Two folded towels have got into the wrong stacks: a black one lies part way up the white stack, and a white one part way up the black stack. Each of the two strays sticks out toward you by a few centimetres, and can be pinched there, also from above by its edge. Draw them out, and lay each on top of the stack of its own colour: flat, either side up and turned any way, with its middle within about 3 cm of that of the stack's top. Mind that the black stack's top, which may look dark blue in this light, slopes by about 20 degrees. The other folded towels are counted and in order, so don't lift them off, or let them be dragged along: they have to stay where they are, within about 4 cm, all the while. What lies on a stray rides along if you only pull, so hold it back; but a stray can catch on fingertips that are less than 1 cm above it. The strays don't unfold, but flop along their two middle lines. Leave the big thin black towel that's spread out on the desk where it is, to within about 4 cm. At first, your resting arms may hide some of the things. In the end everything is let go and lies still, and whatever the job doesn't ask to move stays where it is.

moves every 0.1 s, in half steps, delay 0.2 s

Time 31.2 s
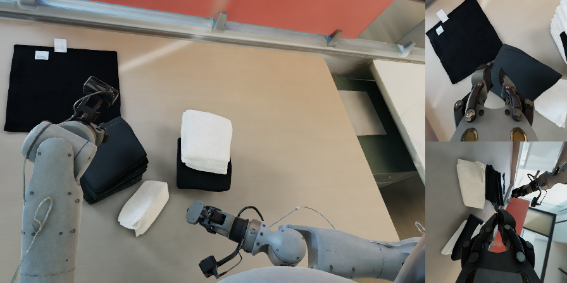C557 R543676297416539538460409507000e669623261 L481678346514573567594512467012e479653228

R542492527497506492500 L500490476507510509508
R554490532493508491500 L500486470511514511508
R567486543495510490500 L497486464511516513505
R544492527497506492500 L498494476507510509500
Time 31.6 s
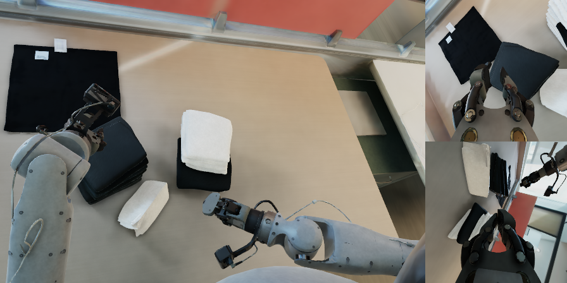C557 R553675303420546540456411513000e674615259 L481674341515568571589522460019e475653221

R542494531497504492500 L500498474507508509508
R549494540493506491500 L506500464511514511508
R562492556493510487500 L509502457513518513505
R540494537497506492500 L504506470505510508500
